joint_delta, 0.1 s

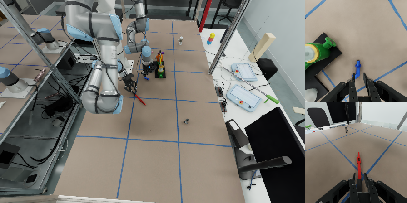R joints -8 -86 124 -125 59 153, 206 -372 50, 51 -49 -71, -71 -71 -2, 33. L joints -15 -160 -68 -81 -101 -44, 296 -153 63, -4 11 -99, -57 -82 -6, 30. Camera 402 -1118 1009, -2 56 -83, 100 6 1

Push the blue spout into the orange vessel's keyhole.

R500500500500500500499 L501499503498499500501
